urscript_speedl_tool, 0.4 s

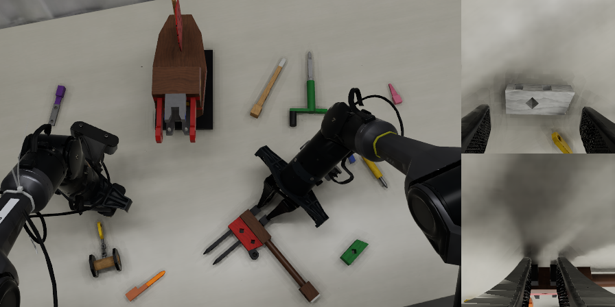R 68 888 209, -50 77 -39, 62 0 -79, 19. L -237 866 225, 0 100 0, 91 0 -40, 70. Camera 904, 0 94 33, 100 0 0

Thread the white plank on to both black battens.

speedl(in_tool([0.000, 0.000, 0.000, 0.00, 0.00, 0.00]), a=5) # right
rq_move(209) # right
speedl(in_tool([-0.001, -0.002, 0.024, 0.00, 0.00, 0.00]), a=5) # left
rq_move(77) # left
